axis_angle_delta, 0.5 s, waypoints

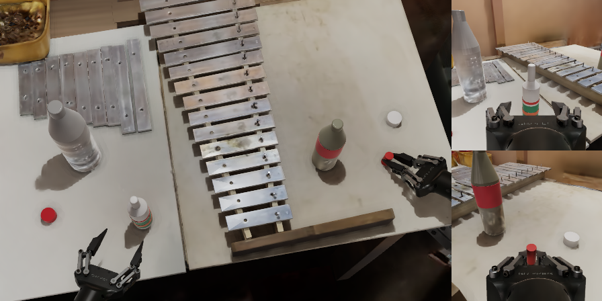R 524 -363 36, 69 50 -53, 59 -81 0, 17. L 426 202 101, 82 -43 -37, -46 -89 0, 73. Camera 154 48 1153, 37 -6 -93, -16 -99 0

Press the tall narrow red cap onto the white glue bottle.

right position: -0.5 1.5 3.9; rotation: 0.17 0.98 -0.04 0.2; gripper: 0.0
left position: 0.0 0.0 0.0; rotation: -0.14 -0.16 0.98 0.1; gripper: 7.2
